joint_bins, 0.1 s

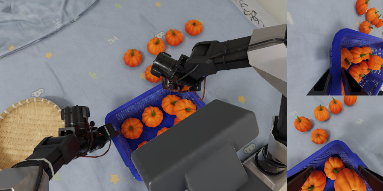R joints 31 104 -78 41 -22 65, 336 -202 136, 19 -12 -97, -60 -80 -1, 88. L joints -29 112 -73 20 -20 -26, 324 72 90, -3 -54 -84, -3 -84 54, 17. Camera 176 46 747, 31 -20 -93, -54 -84 0

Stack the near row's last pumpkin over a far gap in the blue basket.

124 133 121 125 129 112 254 128 128 128 128 128 128 0
